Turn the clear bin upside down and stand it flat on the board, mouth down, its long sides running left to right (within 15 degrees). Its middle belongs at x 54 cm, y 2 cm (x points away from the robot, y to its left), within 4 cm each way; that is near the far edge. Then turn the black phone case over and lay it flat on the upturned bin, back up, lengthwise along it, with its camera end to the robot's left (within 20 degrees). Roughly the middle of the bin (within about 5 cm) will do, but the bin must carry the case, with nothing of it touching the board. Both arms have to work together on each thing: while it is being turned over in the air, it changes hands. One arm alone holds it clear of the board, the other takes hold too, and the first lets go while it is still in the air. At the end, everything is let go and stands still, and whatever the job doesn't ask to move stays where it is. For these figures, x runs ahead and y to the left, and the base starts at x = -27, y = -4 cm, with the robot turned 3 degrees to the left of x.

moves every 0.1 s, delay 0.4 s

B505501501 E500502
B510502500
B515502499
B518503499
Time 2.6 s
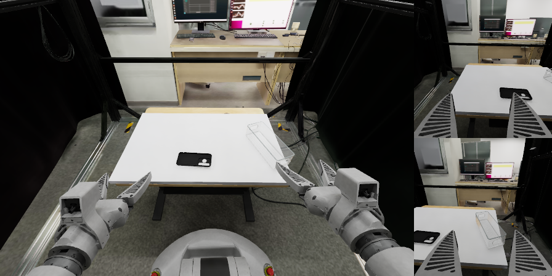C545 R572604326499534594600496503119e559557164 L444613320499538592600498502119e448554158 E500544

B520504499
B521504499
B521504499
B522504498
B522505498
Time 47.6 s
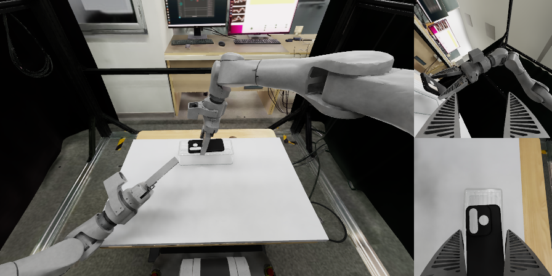C545 R496643380477597500495498600093e570546318 L480614337574470561516420442102e390569246 E500544

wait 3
R505484497
R511468495
R523460492
R531460487
R533468485
R530475487
R526480488
R517486493
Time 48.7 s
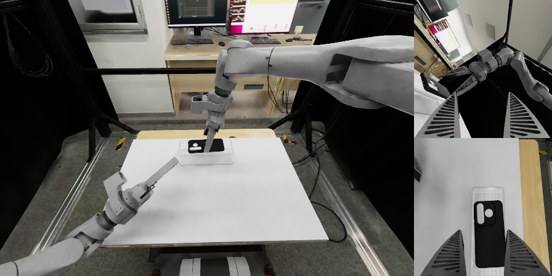C545 R504631375478597500494499600093e579541318 L480614337574470561516420442102e390569246 E500544

R523480488
R534471481
R525478489
R510491498e509490496
Re501494500
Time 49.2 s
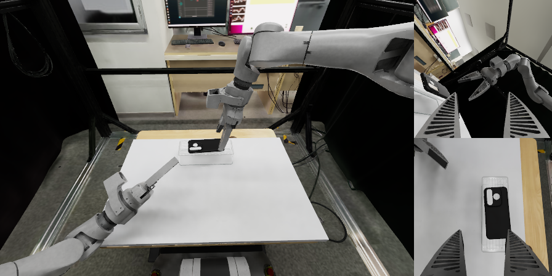C545 R517622368477597500494499600093e594535315 L480614337574470561516420442102e390569246 E500544

R499497503
R498498502
R499499501
hold
hold
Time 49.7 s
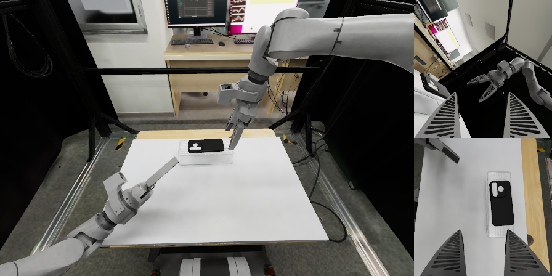C545 R523617365477597500495499600093e602531312 L480614337574470561516420442102e390569246 E500544

hold
hold
hold
hold
hold
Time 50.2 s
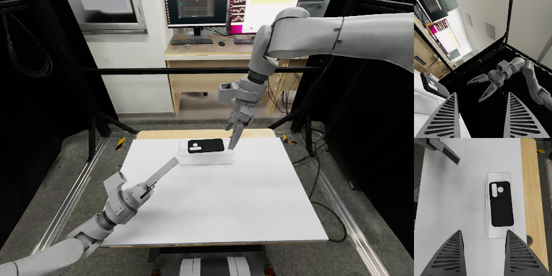C545 R523617365477597500495498600093e602530312 L480614337574470561516420442102e390569246 E500544

hold
hold
hold
hold
hold
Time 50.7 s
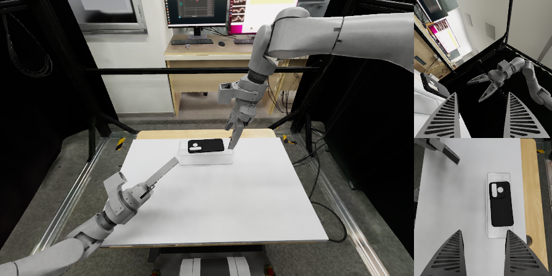C545 R523617365477597500495498600093e602530312 L480614337574470561516420442102e390569246 E500544

hold
hold
hold
hold
hold
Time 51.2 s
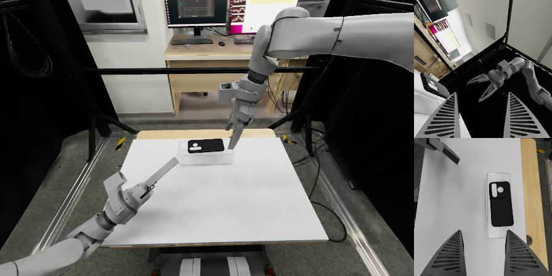C545 R523617365477597500495498600093e602530312 L480614337574470561516420442102e390569246 E500544

done
